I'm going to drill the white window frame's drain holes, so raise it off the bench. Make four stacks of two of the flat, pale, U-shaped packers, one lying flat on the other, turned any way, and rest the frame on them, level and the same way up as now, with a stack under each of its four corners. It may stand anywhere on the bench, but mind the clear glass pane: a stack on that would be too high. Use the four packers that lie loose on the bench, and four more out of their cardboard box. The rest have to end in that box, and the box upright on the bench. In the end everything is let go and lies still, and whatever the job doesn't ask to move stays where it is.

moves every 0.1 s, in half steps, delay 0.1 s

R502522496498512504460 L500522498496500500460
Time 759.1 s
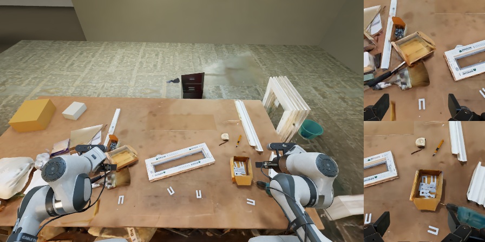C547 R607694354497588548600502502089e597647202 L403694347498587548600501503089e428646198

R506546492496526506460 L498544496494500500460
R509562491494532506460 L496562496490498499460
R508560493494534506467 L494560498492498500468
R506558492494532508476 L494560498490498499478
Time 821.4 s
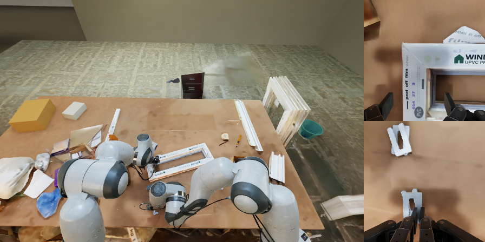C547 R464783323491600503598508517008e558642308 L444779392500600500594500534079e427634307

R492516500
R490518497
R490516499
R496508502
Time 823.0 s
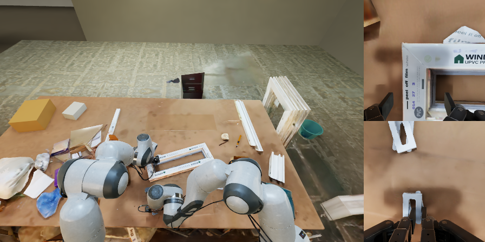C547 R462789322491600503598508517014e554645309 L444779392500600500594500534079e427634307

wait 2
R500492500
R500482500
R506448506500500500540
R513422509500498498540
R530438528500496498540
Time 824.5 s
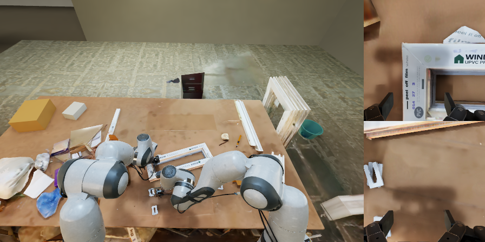C547 R480778345493600503598506521081e569637310 L444779392500600500594500534079e427634307

R541498545
R541498545498496500500e516494501
R541498545e514496501
R539496544500498498500
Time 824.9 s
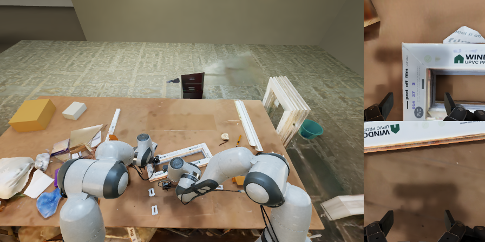C547 R489778355494600502597506523081e573637312 L444779392500600500594500534079e427634307

R541496547
R543498551500496498500
R541500551
R539500548498496498500
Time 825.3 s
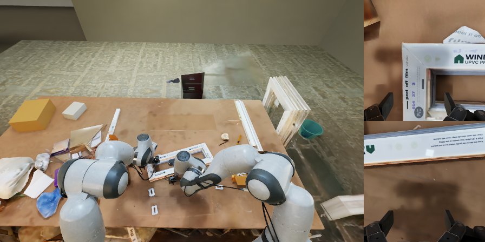C547 R499778366495600502597505525080e577637314 L444779392500600500594500534079e427634307

R539500546
R539498548
R539500548498496500500
R539502548
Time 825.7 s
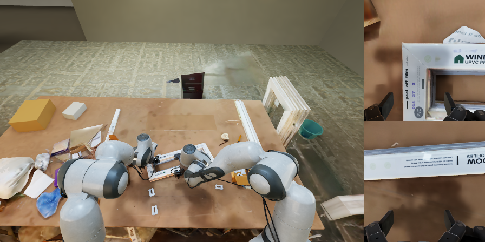C547 R508778377495600502596504527080e581639317 L444779392500600500594500534079e427634307

R539500548498496498500
R539498548
R537498548
R539500548498496500500
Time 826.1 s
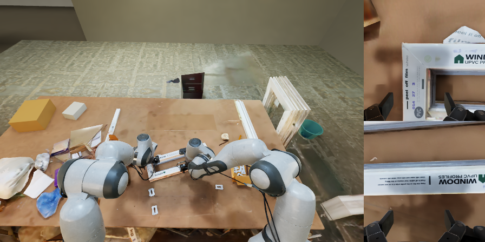C547 R517778388497600501596503529080e585641320 L444779392500600500594500534079e427634307

R539502548
R539500550498498498500
R539498548
R537498548498496498500
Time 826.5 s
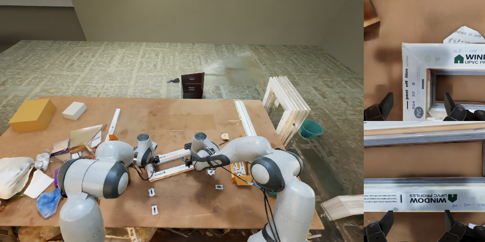C547 R526779398498600501595502530080e589644323 L444779392500600500594500534079e427634307

R539500548
R539500550498496500500
R539500550
R539498550500496498500e503516512
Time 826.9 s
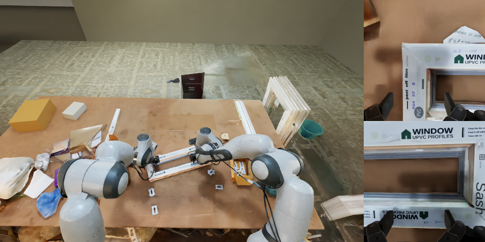C547 R535779409498600500594502533080e591647327 L444779392500600500594500534079e427634307

R539500550e501516514
R533498546
R530498542498498500500
R522498529
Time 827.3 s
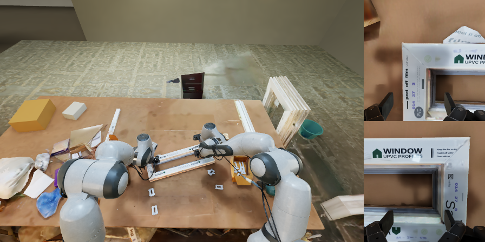C547 R544780419499600501594501534080e593651330 L444779392500600500594500534079e427634307

R515498523
R513498519498498500500
R513498519
R511498517
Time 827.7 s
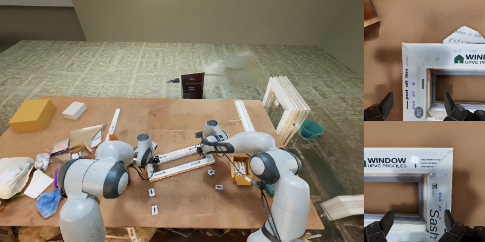C547 R548780424500600500594500535080e594653331 L444779392500600500594500534079e427634307

R505498512
R505496510
R506498508498498500500
R507498510
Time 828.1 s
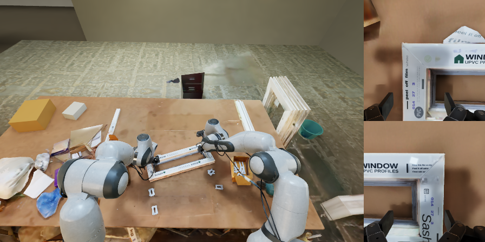C547 R549780426500600500593500536080e595655333 L444779392500600500594500534079e427634307

R505498510
R502496506
R498496500
R496496498
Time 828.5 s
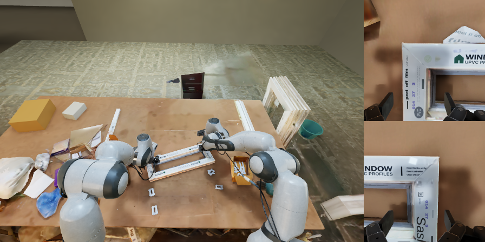C547 R551780428500600500593500536080e595656333 L444779392500600500594500534079e427634307

R496496498
R496496498
R496496498
hold
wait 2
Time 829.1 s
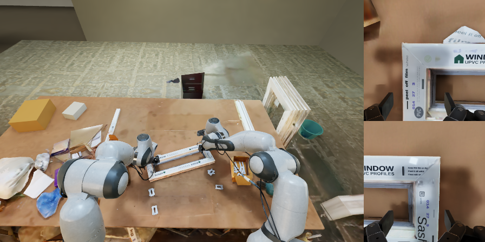C547 R550780427500600499593501536080e595656333 L444779392500600500594500534079e427634307

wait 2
R506516498 L500516500500502500500
R512532497 L500532500
R508542500 L502540502
R502540504 L500536504
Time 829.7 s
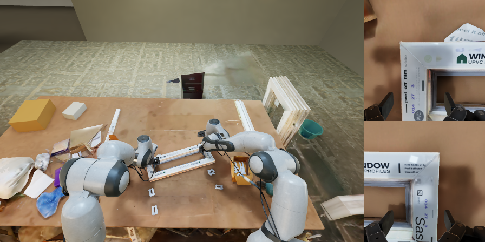C547 R552785427500600499593501536080e595657334 L444785391500600500594500533079e427636309

R500526504 L500524502
R500520504 L500520502
R500512504502502500460 L500510502502502500460
R500506504502502500460 L500502502502500500460
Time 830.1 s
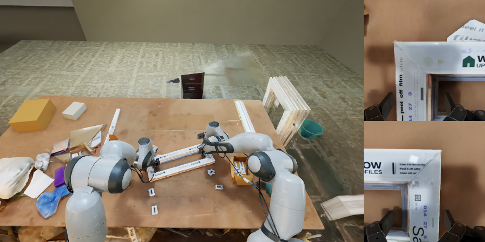C547 R551789427499600499593501536078e595660336 L444789392500600500594500533077e427639312

R502500504502500498460 L500498500500500500460
R502500502502500498460 L500498498500500500460
R502500500500500500460 L500498498500500500460
R500502500500500500460 L500498498500500500460
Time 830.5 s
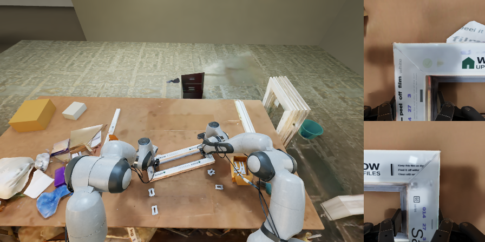C547 R552789427500600499593500536056e595660336 L444789392500600500594500533058e427639312

R500496500500500500460 L500492498500500500460
R500490500500500500460 L500486498
R500476500 L500474500
R502464500 L502466500
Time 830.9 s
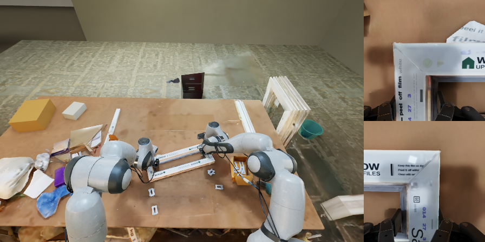C547 R551788427500600499593501536056e595659335 L443787392500600500594500533058e427638311

R502466500 L502468500
R502474498 L502476498
R502486500 L502488500
R502492500 L502494500
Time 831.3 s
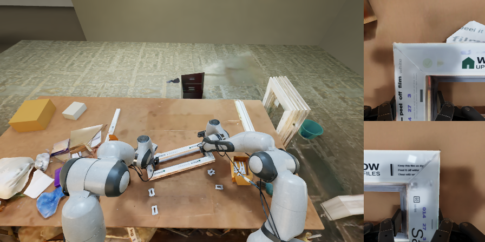C547 R551783427500600499593501535056e595657334 L443782392500600500594500533058e427635308

R502494500
R502496500
R502494502
R502496502
hold
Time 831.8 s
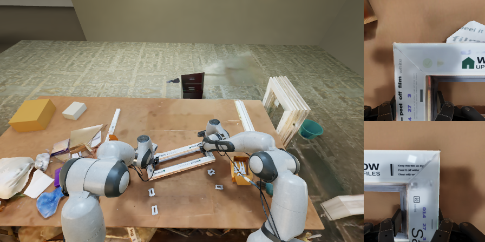C547 R552782427500600499593500536056e595656334 L444782392500600500594500533058e427635308

hold
hold
R505498478 L505500478
R511500455 L509500454
R514498437 L514500437
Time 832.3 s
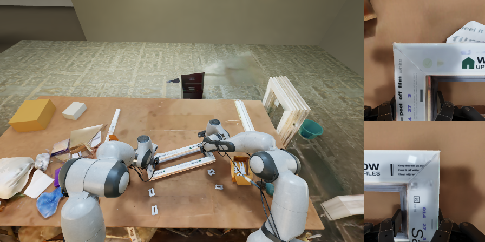C547 R553783423500600499593501536056e596654332 L445782388500600500594500533058e427634306

R514498437 L514500435
R514500439 L514500439
R514500437 L512500437
R514498437 L512500437
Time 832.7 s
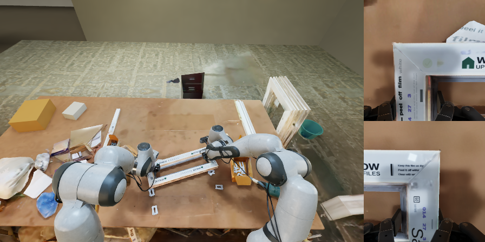C547 R555782409500600499593501536056e598646325 L448782374500600500594500533058e428629299

R514498437 L514498437
R514498439 L514500437
R514498439 L514500437
R514498437 L514500437
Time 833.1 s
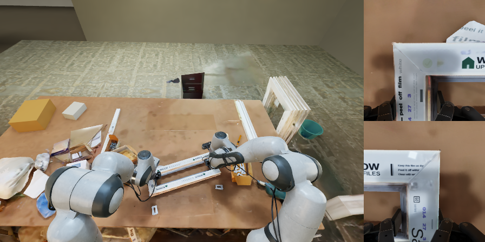C547 R558782396500600499593501536056e599639318 L450782361500600500594500533058e428626292

R516498437 L514498437
R516498437 L514498437
R514498443 L514500441
R508498464 L508500462
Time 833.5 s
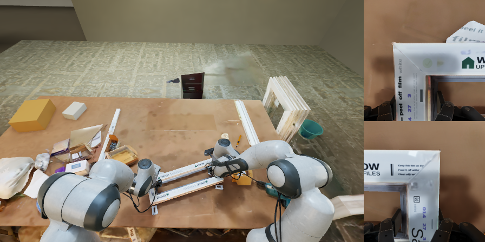C547 R561782383500600499593501536056e599634312 L453782348500600500594500533058e429623286

R508498472 L506500470
R508500472 L506500472
R510500467 L508502464
R507498476 L508500474
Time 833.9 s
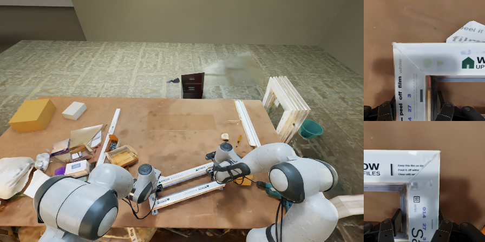C547 R562783377500600499593501536056e598631308 L454782342500600500594500533058e429622283

R505504488 L505506486
R504510492 L503510490
R504514492 L503514490
R502512496 L502512494
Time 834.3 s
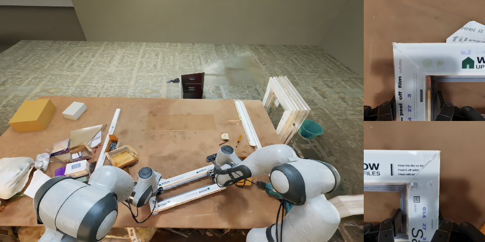C547 R563784374500600499593501536056e598631307 L455783339500600500594500533058e429622282

R502512500e490502505 L500512498
R502512502e490504507 L500514500
R502510500 L500512500
R502508502 L500508500
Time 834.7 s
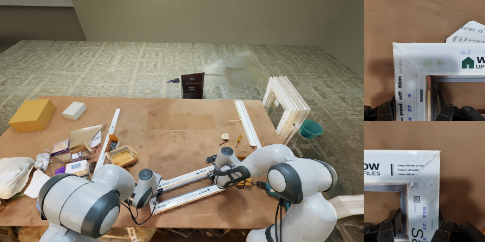C547 R563786374500600499593501536056e597631308 L455785339500600500594500533058e430623285

R502504504 L500504502
hold
hold
hold
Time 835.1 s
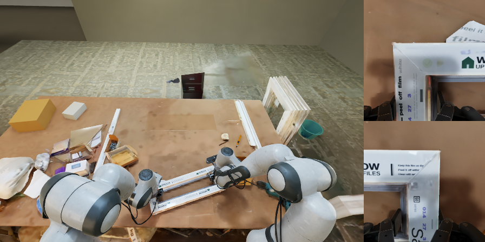C547 R563787374500600499593501536056e597632309 L455786339500600500594500533058e430623285

hold
hold
hold
R502500500500500500522 L500502498500500500520
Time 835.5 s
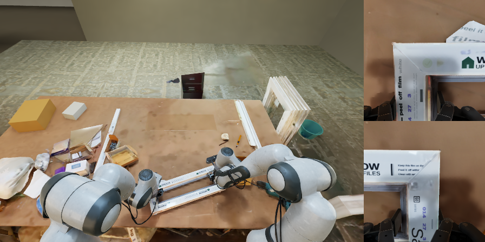C547 R563787374500600499593500536056e597632309 L455786339500600500594500533058e430623286

R502502500500500500522 L500502498500500500520
R500502500500500500522 L500502498500500500520
R496502496500500500516 L500502500500500500513
R494494496500500500507 L502492500
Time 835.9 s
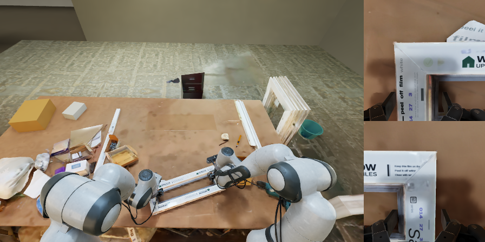C547 R563787375500600500593500536079e597631308 L455786339500600500594500533078e430623285

R498484498 L502484500
R502454494 L500454498
R501430490 L500432492
R501410482 L499412484
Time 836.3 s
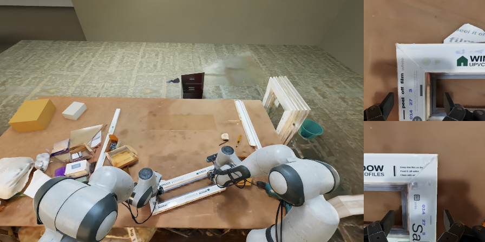C547 R563779375500600500593500536078e595628301 L455778339500600501594500533078e428621275

R500408474 L499408478
R500428474 L501426478
R501444478 L501444480
R501466484 L501468484
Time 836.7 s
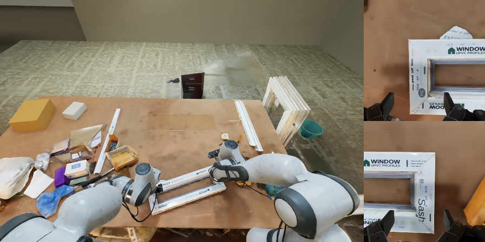C547 R563762371500600500593500536078e589621285 L455762335500600501594500533078e422619254

R503474486 L501474488
R499488490 L500486492
R498498494 L500496496
R500502496
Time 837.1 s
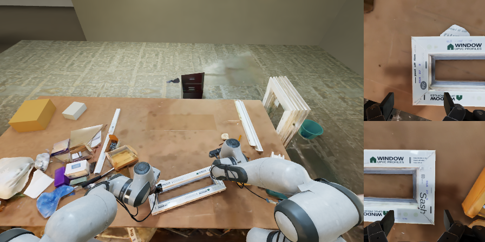C547 R563759370500600500593500536078e587620279 L455759334500600501594500533078e420619248

hold
hold
hold
hold
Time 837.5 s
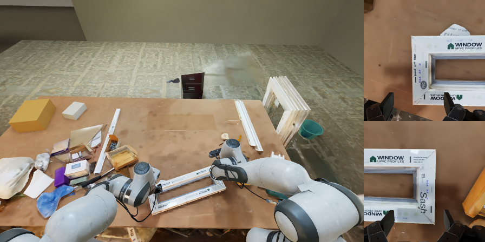C547 R563759369500600500593500536078e587620279 L455759334500600500594500533078e420619248

hold
hold
hold
hold
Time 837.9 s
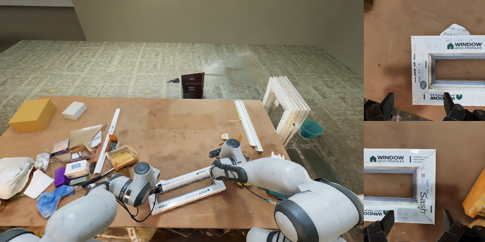C547 R563759369500600500593500536078e587620279 L455759334500600500594500533078e420619248

hold
hold
hold
hold
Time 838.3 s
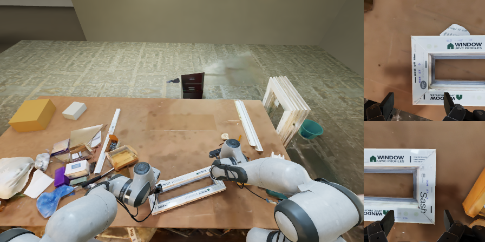C547 R563759369500600500593500536078e587620279 L455759334500600500594500533078e420619248

hold
hold
hold
hold
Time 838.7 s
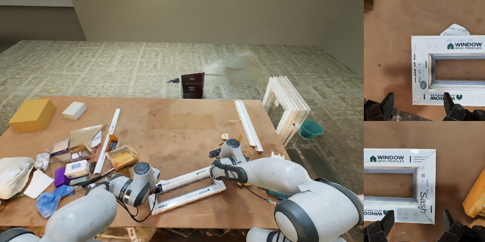C547 R563759369500600500593500536078e587620279 L455759334500600500594500533078e420619248

done
